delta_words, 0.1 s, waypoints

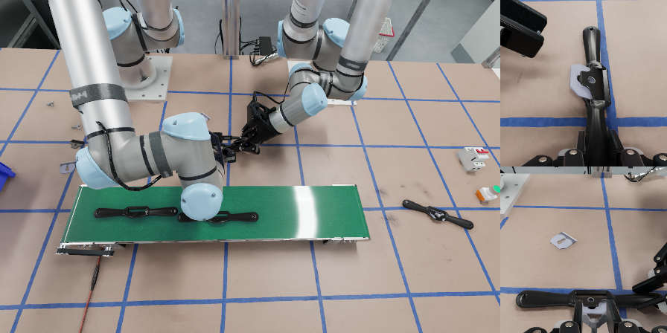R -73 624 421, -2 61 80, 100 -2 4, 24. L -2 688 478, -67 74 -1, -2 0 100, 24. Camera 706, 5 86 50, 100 -6 0

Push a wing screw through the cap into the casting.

R left 2 down 32 away 58 tipaway 0 close 24 L right 0 tipaway 0 close 24
